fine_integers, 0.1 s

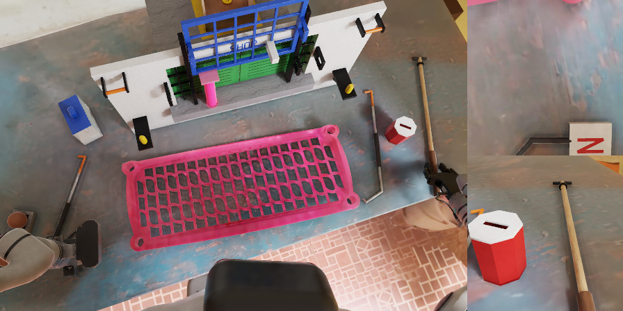R 393 -526 16, 76 1 -65, 1 -100 0, 36. L 123 431 20, -2 11 -99, -99 -15 0, 55. Camera 117 27 992, 29 1 -96, 3 -100 0
39329,-52589,1591,-28443,-147,-13191,3584,12254,43079,1965,-23268,19998,1320,5542

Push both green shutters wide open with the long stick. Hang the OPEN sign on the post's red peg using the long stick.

39349,-52588,1605,-28437,-139,-13188,3630,12242,43078,1647,-23257,19988,1323,5570
